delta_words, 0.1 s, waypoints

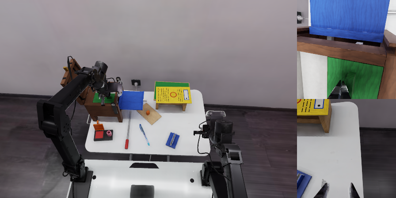R 270 778 376, 3 68 74, 100 0 -4, 22. L -233 796 581, 14 96 25, 2 25 -97, 0. Camera 1007, -2 82 57, 100 2 0

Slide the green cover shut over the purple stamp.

R left 1 down 1 near 1 ccw 1 open 1 L up 15 away 5 tipnear 1
